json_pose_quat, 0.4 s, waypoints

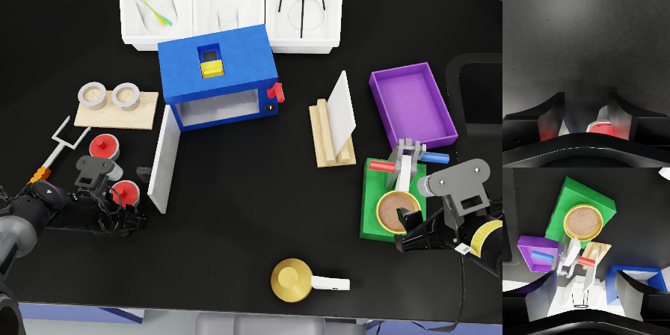R 233 -209 193, 58 22 -79, -36 93 0, 70. L 255 287 28, 22 -34 -92, 25 93 -28, 46. Camera 0 3 845, 41 7 -91, 5 -100 -5
{"right": {"position": [0.233, -0.209, 0.193], "rotation": [0.321, -0.175, 0.929, 0.058], "gripper": 0.070}, "left": {"position": [0.255, 0.287, 0.028], "rotation": [0.129, 0.106, 0.973, -0.160], "gripper": 0.046}}

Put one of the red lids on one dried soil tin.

{"right": {"rotation": [0.321, -0.175, 0.929, 0.059]}, "left": {"position": [0.279, 0.301, 0.026], "rotation": [0.108, 0.061, 0.977, -0.175]}}
